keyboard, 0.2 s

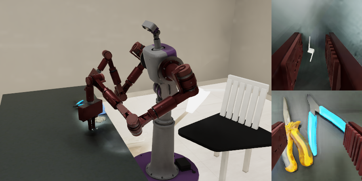R -355 711 1949, -54 82 -21, -37 0 93, 51. L -267 805 1553, 0 100 0, 58 0 81, 20. Base. Camera 820, 0 34 94, 100 0 0

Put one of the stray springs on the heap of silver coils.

R> x1 L> d1 f3 s1 x1
